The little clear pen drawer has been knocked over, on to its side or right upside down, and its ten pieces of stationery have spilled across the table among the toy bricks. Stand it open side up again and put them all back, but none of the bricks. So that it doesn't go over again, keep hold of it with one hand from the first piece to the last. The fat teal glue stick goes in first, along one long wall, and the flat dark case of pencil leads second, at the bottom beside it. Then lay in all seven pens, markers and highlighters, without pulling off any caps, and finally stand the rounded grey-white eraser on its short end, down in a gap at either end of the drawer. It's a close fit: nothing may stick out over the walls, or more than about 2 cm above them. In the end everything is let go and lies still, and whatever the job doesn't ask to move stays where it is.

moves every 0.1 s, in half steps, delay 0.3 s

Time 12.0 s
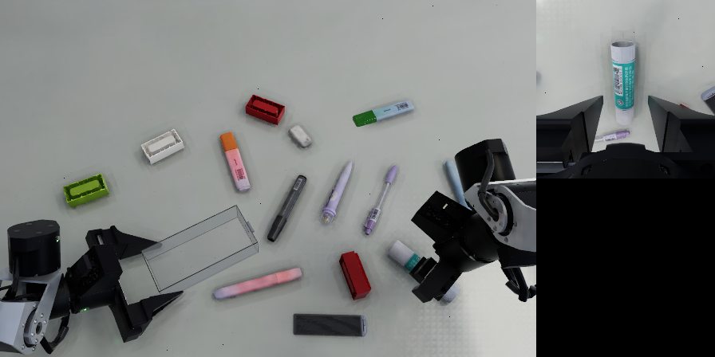C560 R556672311487598511431499428052 L461677313575553540453500588078

L496500502500498502492
L498502502500498500492
L498502502500500500492
hold
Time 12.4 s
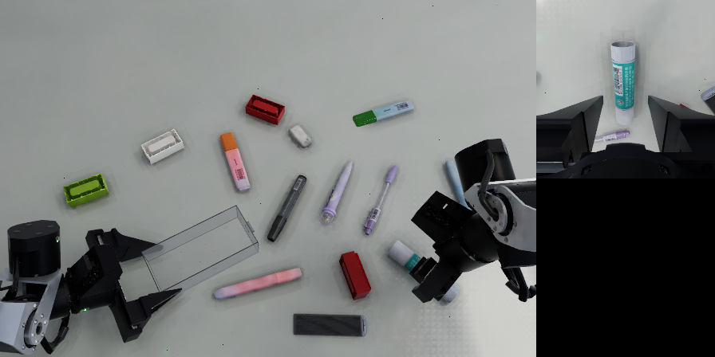C560 R556672311487598511431499428052 L461677313575553540453500588072

hold
hold
hold
R500516498
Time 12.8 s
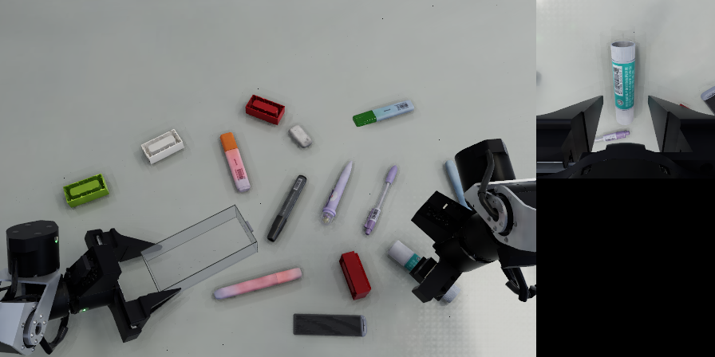C560 R556672311487598511431499428052 L461677313575553540453500588072

R502532496498500500500
R502544494496500500493
R502546496496500498493
R500530496498500498486
R500514494498500500486
R502506496498502500486
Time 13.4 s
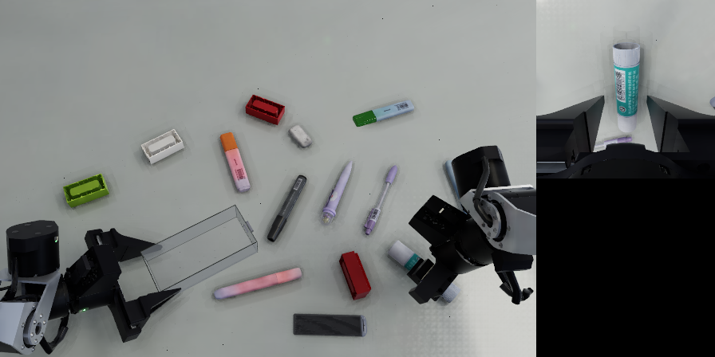C560 R556677312487598513431500428047 L461677313575553540453500588072

R502504498498500500486
R500498500500500500486
R500492504502500500486
R498456506502500500493
